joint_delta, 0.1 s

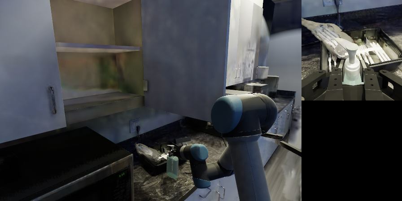R joints -237 -67 130 -215 -88 -1, 447 -435 181, 50 -72 -47, -82 -57 0, 25. Camera 351 542 729, 23 -95 -22, -97 -24 0

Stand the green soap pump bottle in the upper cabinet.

R543393523583455524476
